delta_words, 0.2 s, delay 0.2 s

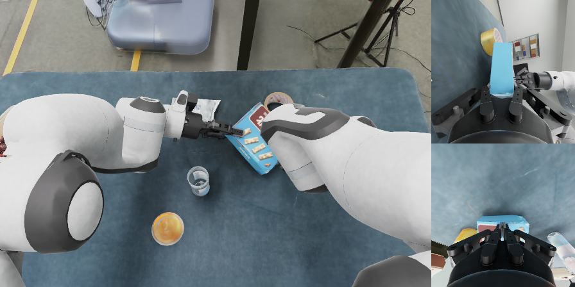R 173 806 322, -28 93 26, -69 0 -72, 1. L 39 795 381, 95 29 -8, 27 -93 -25, 43. Camera 871, -2 91 41, 100 2 0

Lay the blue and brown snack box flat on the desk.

R right 23 up 18 near 24 tipaway 1 ccw 2 tipleft 3 close 1 L right 2 up 3 away 1 tipnear 1 tipright 1 close 41
